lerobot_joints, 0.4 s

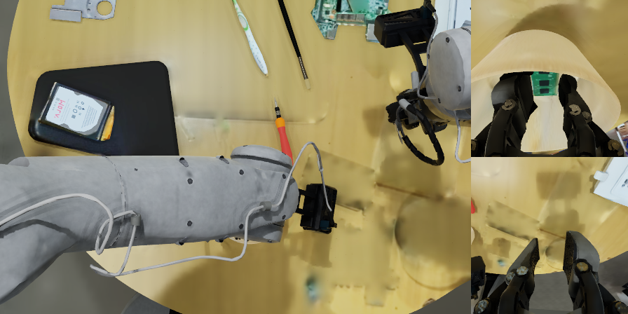R joints 13 -44 -24 -89 14 30 67, 437 -256 131, 0 0 -100, 19 -98 0, 28. L joints -5 -97 41 -78 3 -14 -47, 307 -27 16, -6 1 -100, -98 17 6, 26. Camera 292 -8 851, 12 0 -99, 0 -100 0
{"right_j1.pos": 12.6, "right_j2.pos": -43.7, "right_j3.pos": -24.3, "right_j4.pos": -89.4, "right_j5.pos": 13.6, "right_j6.pos": 30.2, "right_j7.pos": 67.1, "right_grip.pos": 24, "left_j1.pos": -5.5, "left_j2.pos": -96.8, "left_j3.pos": 41.0, "left_j4.pos": -78.5, "left_j5.pos": 3.4, "left_j6.pos": -14.3, "left_j7.pos": -47.0, "left_grip.pos": 22}

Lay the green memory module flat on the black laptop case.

{"right_j1.pos": 12.6, "right_j2.pos": -43.7, "right_j3.pos": -24.3, "right_j4.pos": -89.4, "right_j5.pos": 13.6, "right_j6.pos": 30.2, "right_j7.pos": 67.1, "right_grip.pos": 24, "left_j1.pos": -8.8, "left_j2.pos": -94.3, "left_j3.pos": 40.3, "left_j4.pos": -82.8, "left_j5.pos": 2.3, "left_j6.pos": -14.3, "left_j7.pos": -47.9, "left_grip.pos": 0}
